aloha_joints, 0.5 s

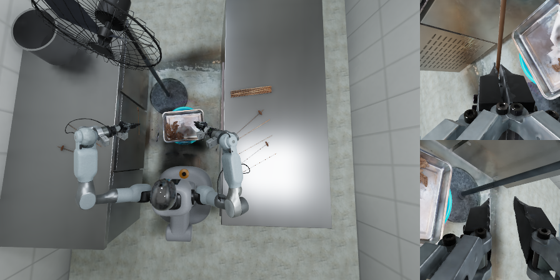R joints -57 -55 42 91 84 24 -58, 478 -146 922, 45 69 -57, 68 16 72, 19. L joints 59 47 -48 -81 -81 -25 74, 457 208 941, 38 -69 -62, -66 27 -70, 2. Camera 238 -254 2109, 11 1 -99, 3 -100 0
[1.037, 0.814, -0.839, -1.412, -1.413, -0.444, 1.297, 0.02, -0.992, -0.954, 0.727, 1.589, 1.464, 0.412, -1.006, 0.20]

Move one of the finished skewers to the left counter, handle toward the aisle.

[0.982, 0.862, -0.759, -1.379, -1.233, -0.461, 1.318, 0.00, -0.966, -0.993, 0.669, 1.509, 1.325, 0.455, -1.112, 0.27]
